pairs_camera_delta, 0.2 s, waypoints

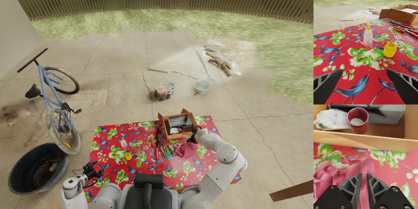R 307 321 1191, -15 35 93, 96 -19 23, 9. L -426 460 1023, 36 -15 92, 90 30 -30, 82. Camera 1186, -1 -68 -73

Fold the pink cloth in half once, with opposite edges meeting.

R: position x=-5 y=-1 z=-3 rotation rx=+0.1 ry=+0.7 rz=-0.6 grip=-9
